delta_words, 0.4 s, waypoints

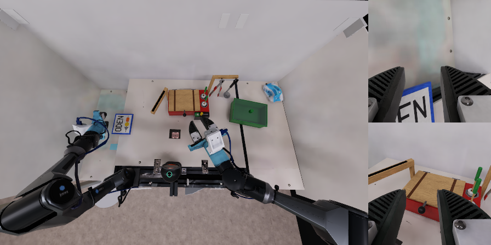R 65 463 138, -40 28 88, 91 -1 41, 36. L -467 637 207, -31 69 65, 11 -65 75, 40. Camera 691, 1 96 28, 100 -1 0

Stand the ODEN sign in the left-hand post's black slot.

R right 0 close 1 L left 20 down 31 near 30 tipaway 8 cw 5 tipright 3 close 1
